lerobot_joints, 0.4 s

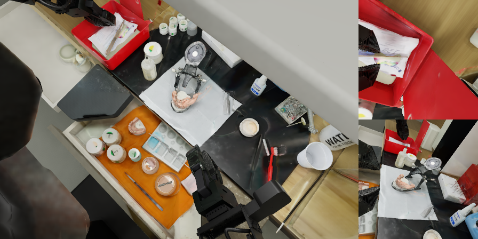R joints -43 -95 95 -143 -103 -8 0, 279 -131 167, 49 70 -52, 20 -67 -72, 30. L joints 9 49 14 -101 116 53 49, 420 384 71, 46 -17 -87, 43 -81 39, 20. Camera 151 -185 761, 25 23 -94, 69 -73 0
{"right_j1.pos": -42.8, "right_j2.pos": -95.0, "right_j3.pos": 95.4, "right_j4.pos": -143.0, "right_j5.pos": -102.8, "right_j6.pos": -8.2, "right_j7.pos": -0.3, "right_grip.pos": 32, "left_j1.pos": 8.7, "left_j2.pos": 49.3, "left_j3.pos": 14.1, "left_j4.pos": -101.1, "left_j5.pos": 116.4, "left_j6.pos": 53.1, "left_j7.pos": 49.3, "left_grip.pos": 21}

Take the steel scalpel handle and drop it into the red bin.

{"right_j1.pos": -42.8, "right_j2.pos": -95.0, "right_j3.pos": 95.4, "right_j4.pos": -143.0, "right_j5.pos": -102.8, "right_j6.pos": -8.2, "right_j7.pos": -0.3, "right_grip.pos": 32, "left_j1.pos": 17.8, "left_j2.pos": 52.2, "left_j3.pos": 27.0, "left_j4.pos": -109.3, "left_j5.pos": 129.1, "left_j6.pos": 54.8, "left_j7.pos": 58.2, "left_grip.pos": 22}
